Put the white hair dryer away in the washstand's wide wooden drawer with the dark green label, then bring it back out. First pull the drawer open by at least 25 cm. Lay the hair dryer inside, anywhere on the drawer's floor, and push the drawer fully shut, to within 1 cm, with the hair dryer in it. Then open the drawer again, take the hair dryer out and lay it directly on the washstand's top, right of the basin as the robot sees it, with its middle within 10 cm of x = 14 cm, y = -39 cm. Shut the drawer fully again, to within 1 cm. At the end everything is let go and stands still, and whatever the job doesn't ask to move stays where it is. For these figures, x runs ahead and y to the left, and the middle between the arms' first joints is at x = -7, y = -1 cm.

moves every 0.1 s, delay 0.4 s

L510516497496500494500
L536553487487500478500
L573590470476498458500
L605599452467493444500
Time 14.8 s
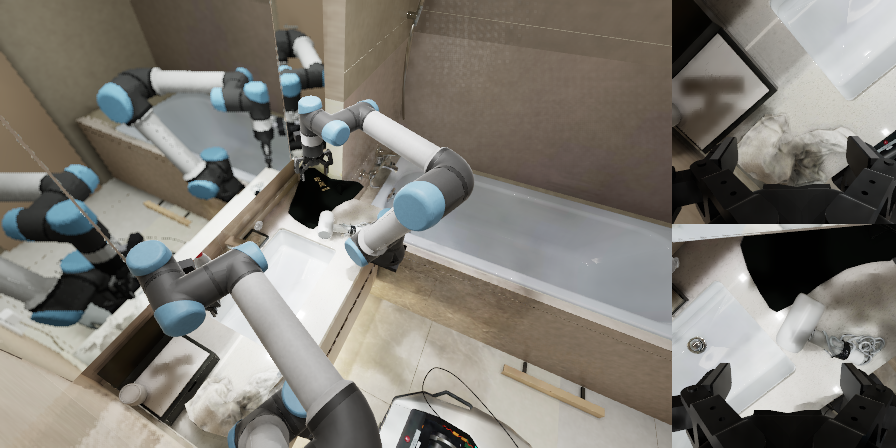C549 R486700483500600499592500538085 L415701337499600501593500537085

L575560464477494462500
L575538462476491463500
L571522464476490465500
L571518464475489465500
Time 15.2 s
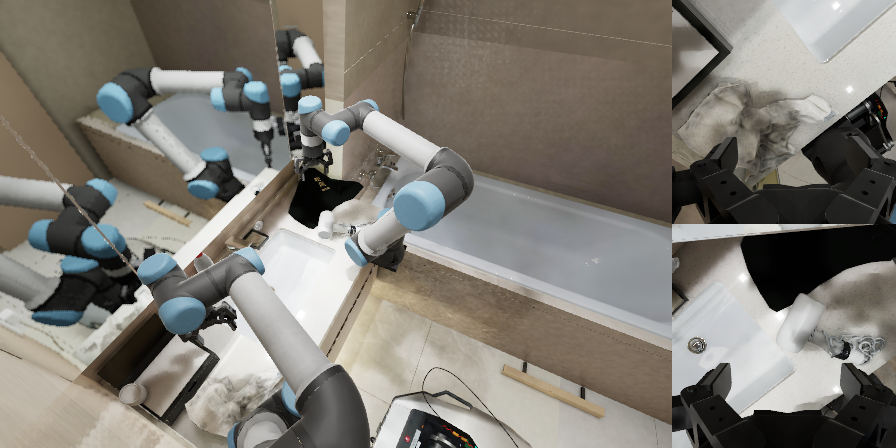C549 R486700483500600499592500538085 L437727328542588478585471544085

L532504484488494485500
L509500495497498496500
L502500498
L501500498
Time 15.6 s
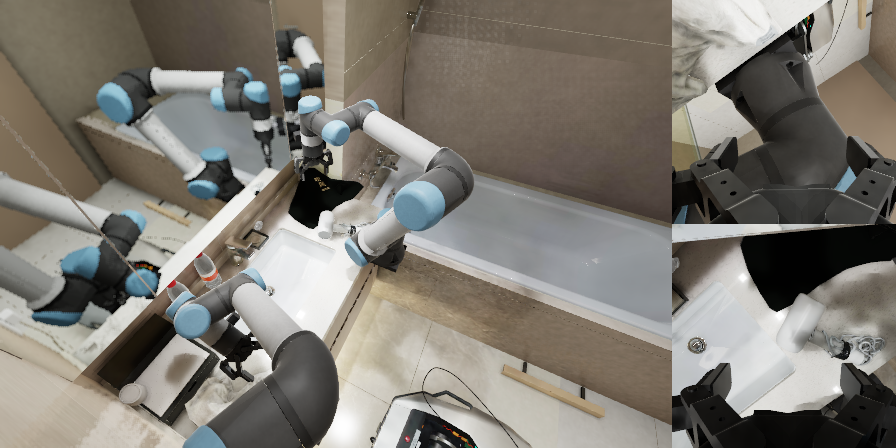C549 R486700483500600499592500538085 L463737315578551464560453565085

L501501499
hold
hold
hold
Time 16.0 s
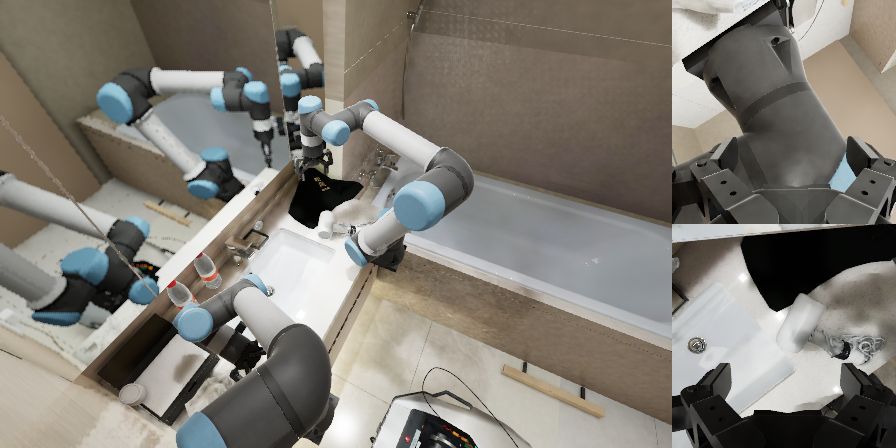C549 R486700483500600499592500538085 L465737314580548464558453567085

hold
L501500500500501500500
L502501503501504500500
L503503507502508499500
L505505512503512498500
L508507516504516498500
L512508519505519497500
L516509521506523496500
L519510522506525495500
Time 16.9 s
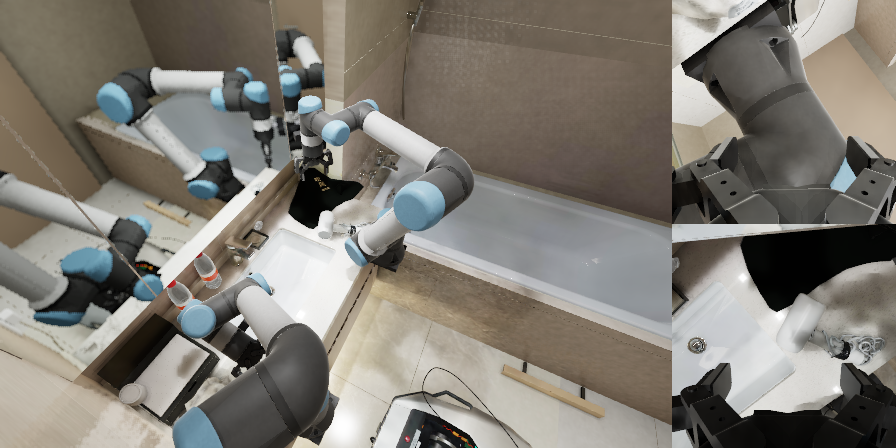C549 R486700483500600499592500538085 L466738316578547458562451561085

L523511522506528495500
L527512520506529494500
L531513518506531493500
L534513515506531492500
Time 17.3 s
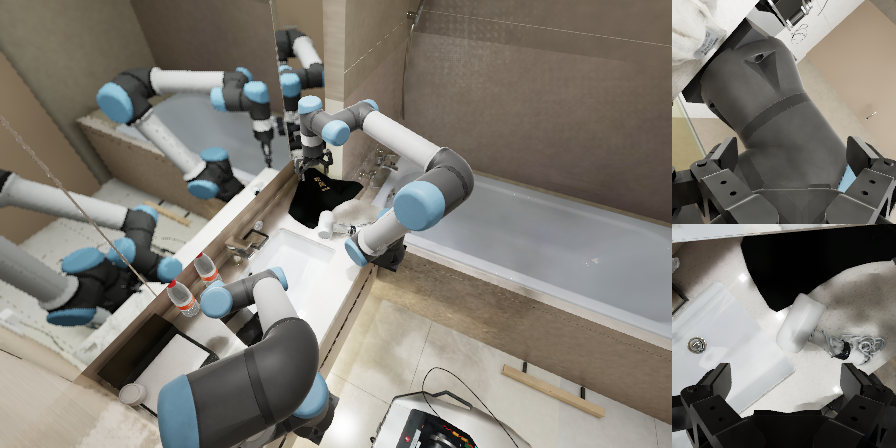C549 R486700483500600499592500538085 L471742323566548442574445538085

L537513512505532492500
L539513508504532491500
L540513503503532491500
L539513499502531491500
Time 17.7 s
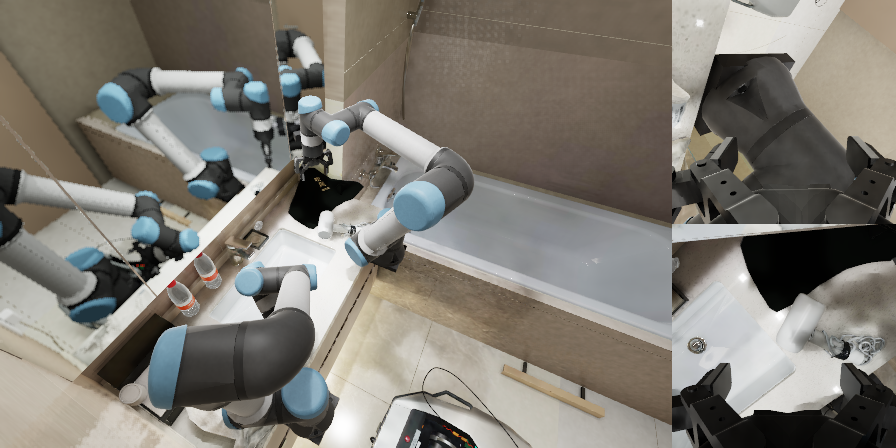C549 R486700483500600499592500538085 L482746330544548424577437504085

L538513494501530491500
L535512491501529491500
L533511488500527492500
L529510487500525493500
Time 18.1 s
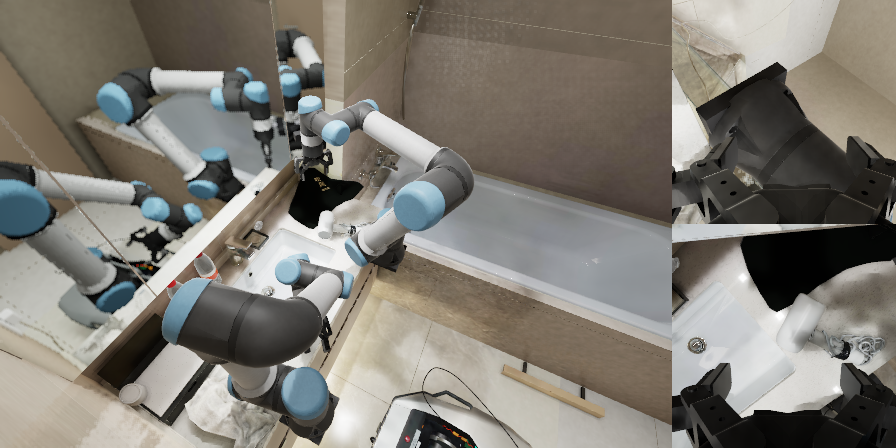C549 R486700483500600499592500538085 L496751332516548414565429472085

L525509486499522494500
L520507486499519494500
L516506488499515495500
L512505490499511497500
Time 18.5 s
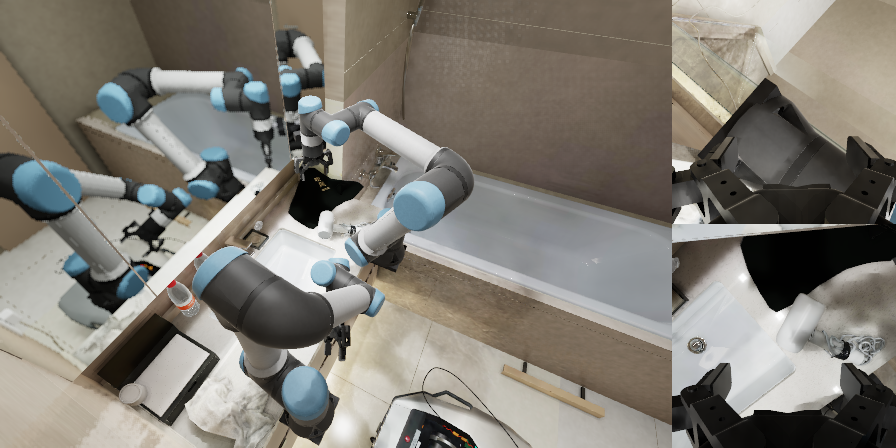C549 R486700483500600499592500538085 L508755328490548413544423453085

L507503494500507498500
L503501497500503499500
hold
hold
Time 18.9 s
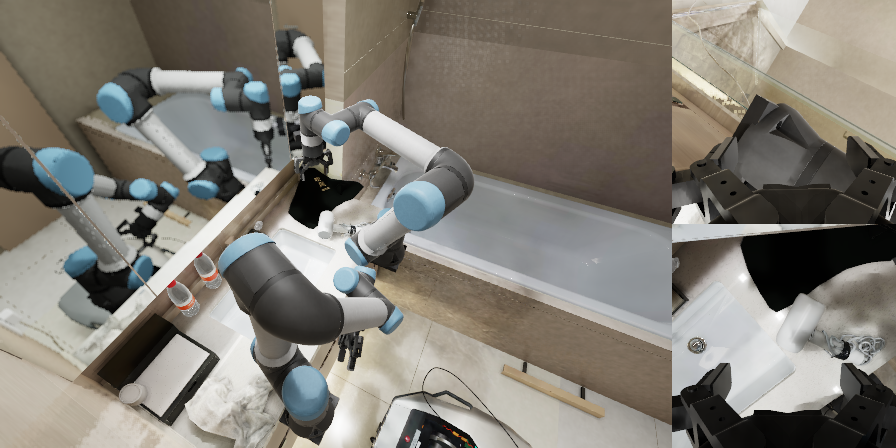C549 R486700483500600499592500538085 L515757324475548416528421446085

hold
hold
L501504501500502500500
L504512503500509498500
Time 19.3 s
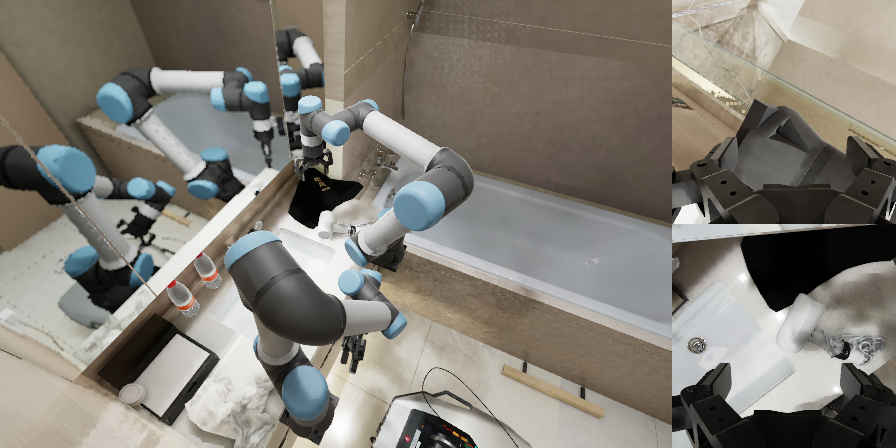C549 R486700483500600499592500538085 L515757323474549417526420445085

L507525507500520496500
L511539511499531493500
L514552513498539492500
L518563514497545492500
L521572513495551492500
L523579512493554493500
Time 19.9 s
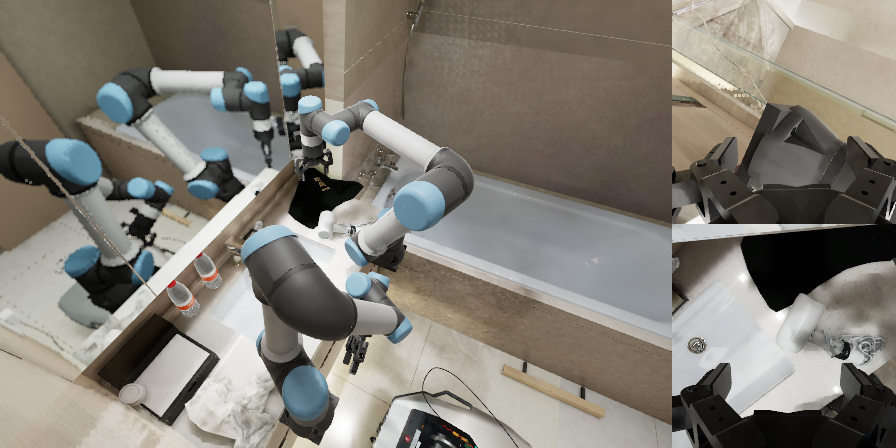C549 R486700483500600499592500538085 L517765325459550424511419442085

L523583510491556495500
L522584509490556497500
L521582507490554500500
L518576506490550502500
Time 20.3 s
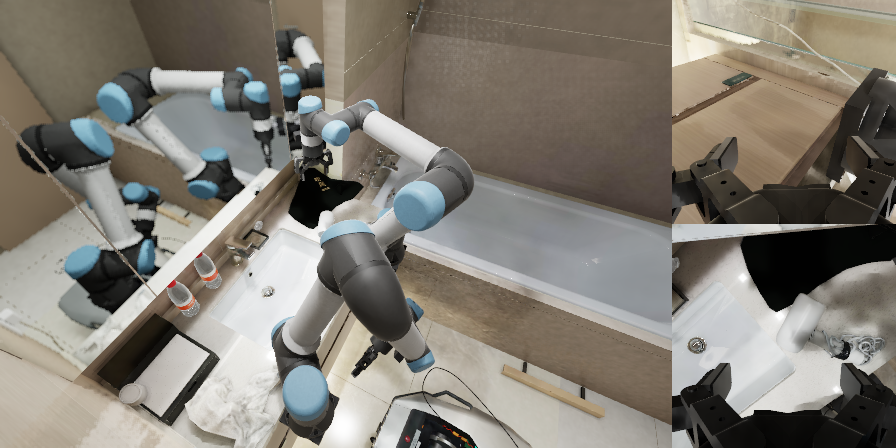C549 R486700483500600499592500538085 L524791330426552457468417454085

L515567504492544503500
L512555504493538503500
L510541503495529503500
L506526502497518503500
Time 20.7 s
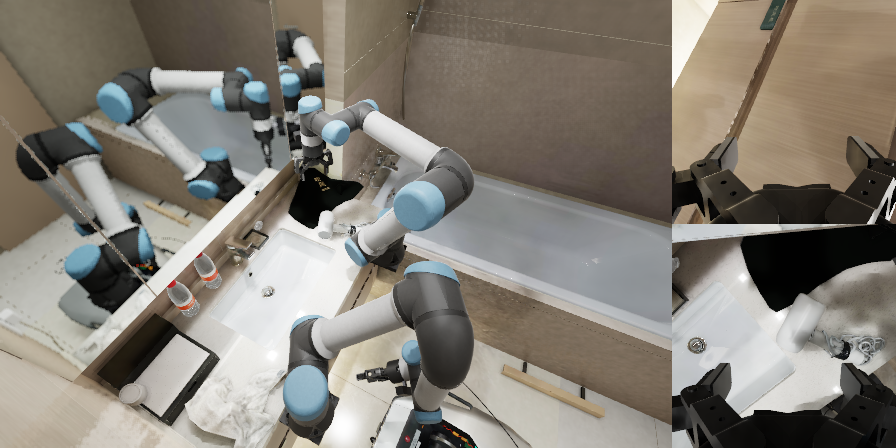C549 R486700483500600499592500538085 L532821333414551508449414495085

L503512501499507501500
L502504500
hold
hold
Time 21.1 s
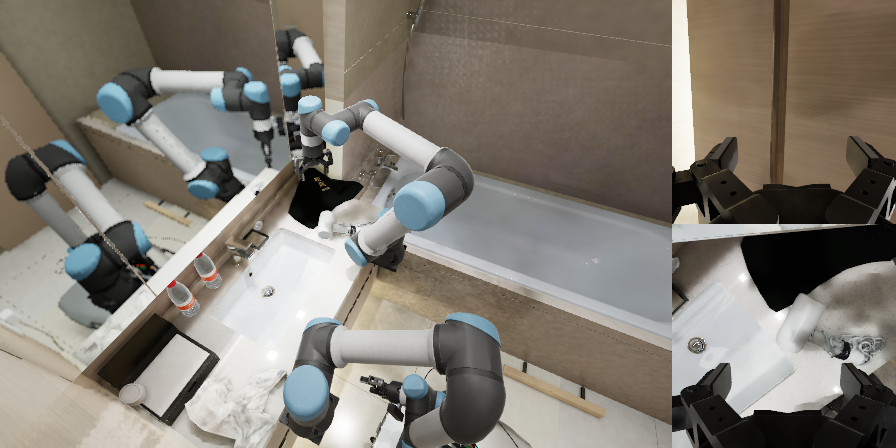C549 R486700483500600499592500538085 L535837334421549537455413521085

hold
hold
L501500500500500500460
L500499500500500500460
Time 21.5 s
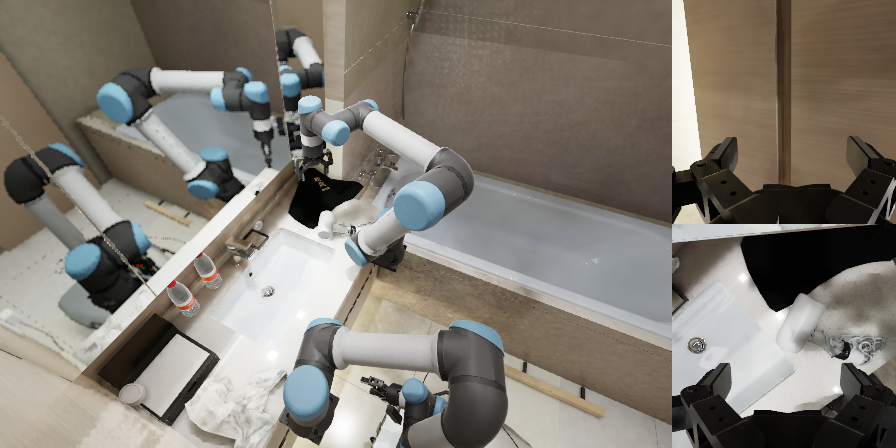C549 R486700483500600499592500538085 L535838334422549538456413522085

L500499500500500500460
L500499500500500500460
L501500500500500500473
L500500500500500500485
hold
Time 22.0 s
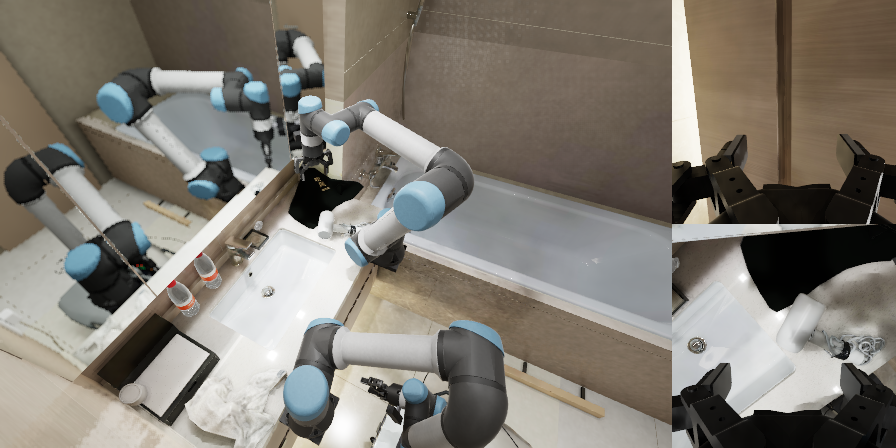C549 R486700483500600499592500538085 L535838334422549538456413522056

hold
hold
hold
L496505501
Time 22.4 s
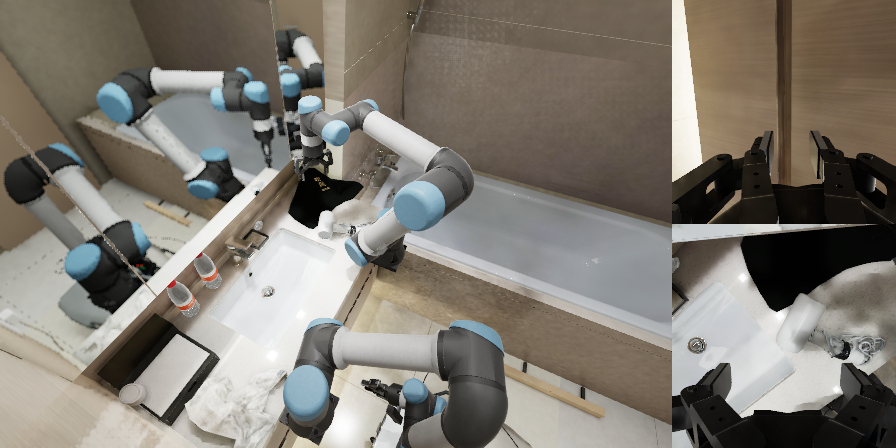C549 R486700483500600499592500538085 L536838334422549538456413522029

L485519503
L469538506
L451552509
L437558513500501500500
L428555516
L425547518
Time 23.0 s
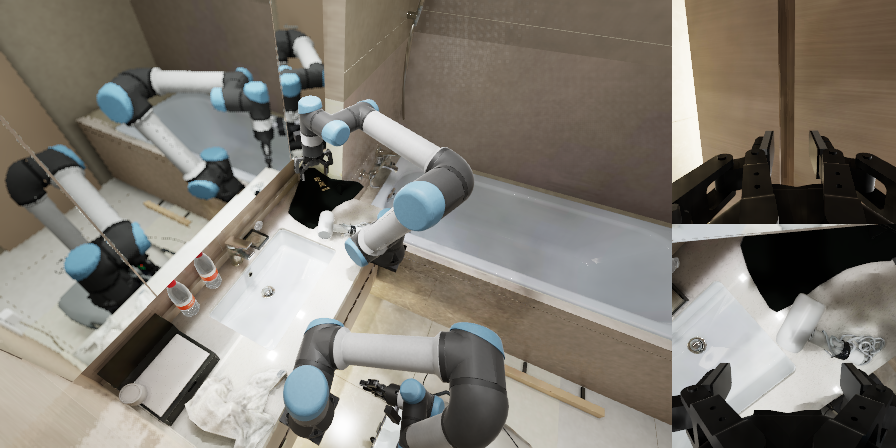C549 R486700483500600499592500538085 L531844335422550538455413522029

L429536518
L441524515500501500500
L461513510
L481504505
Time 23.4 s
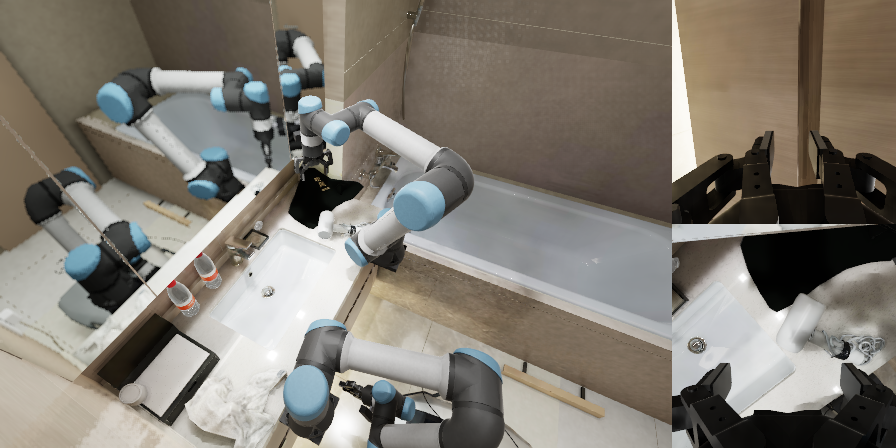C549 R486700483500600499592500538085 L508864340423550539455414523029

L494500502
L497499501
L498499500
L498500500
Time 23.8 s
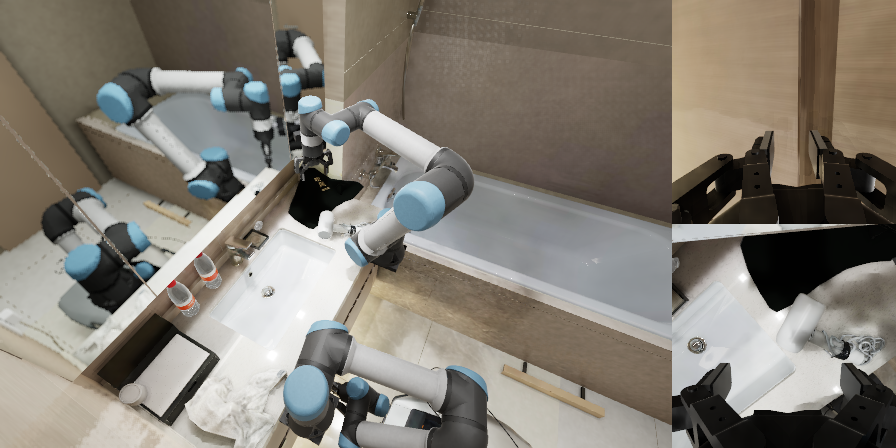C549 R486700483500600499592500538085 L492871344423551539455414523029

L498499500
hold
hold
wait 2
R501501500500499500485 L498503501
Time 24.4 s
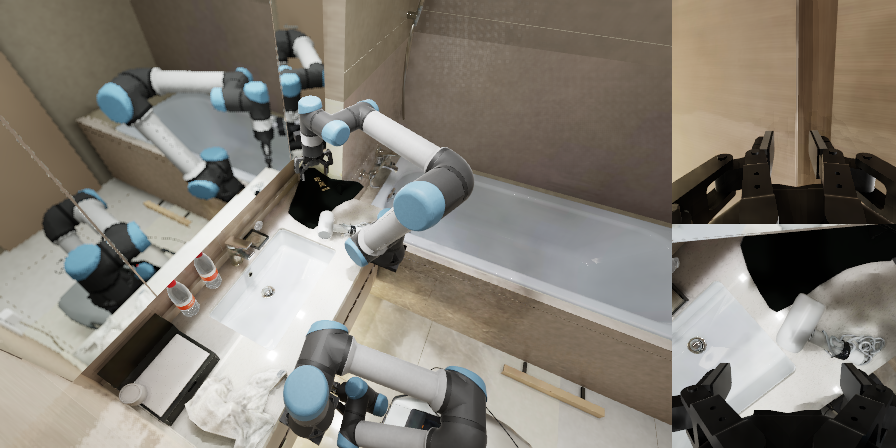C549 R486700483500600499592500538085 L492870344423550539455414523029

R502502499500499501485 L496505502
R503503499501498501487 L494507503
R503504498501497502500 L494507504
R505505498501495502500 L493508504
R506506498501495502500 L493508504
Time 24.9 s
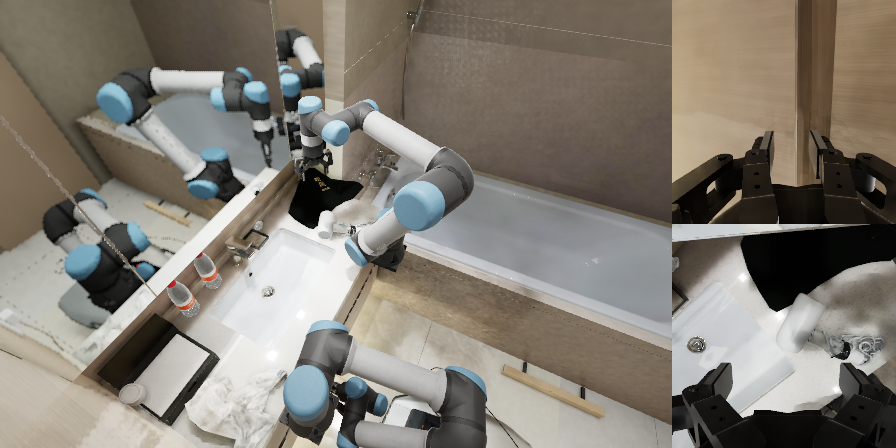C549 R487700483500600499592500539070 L491871344423550539455414523029

R506506498501494502500 L493508504
R506507498501494502500 L494508504
R506507498501494502500 L494508504
R506507499501495502500 L495507503
